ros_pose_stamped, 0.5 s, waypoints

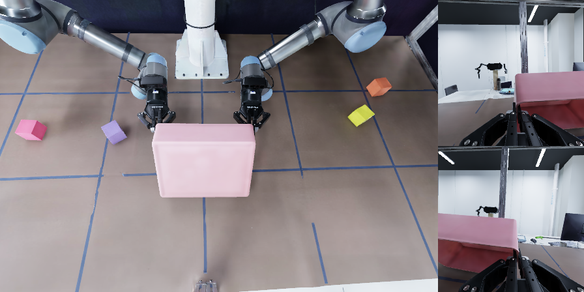R 524 -154 178, 100 6 -3, 6 -100 6, 5. L 533 161 182, 100 -9 -2, -10 -99 -5, 5. Camera 857 1 807, -41 7 -91, 6 100 5
right_pose: {position: {x: 0.5236, y: -0.1539, z: 0.1781}, orientation: {x: -0.717, y: -0.041, z: -0.696, w: 0.001}}
right_gripper: {position: 0.0050}
left_pose: {position: {x: 0.5334, y: 0.1614, z: 0.1816}, orientation: {x: 0.713, y: -0.053, z: 0.699, w: 0.014}}
left_gripper: {position: 0.0052}

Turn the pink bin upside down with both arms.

right_pose: {position: {x: 0.4870, y: -0.1548, z: 0.1568}, orientation: {x: -0.749, y: -0.040, z: -0.662, w: 0.003}}
right_gripper: {position: 0.0003}
left_pose: {position: {x: 0.4967, y: 0.1625, z: 0.1596}, orientation: {x: 0.745, y: -0.055, z: 0.664, w: 0.015}}
left_gripper: {position: 0.0004}
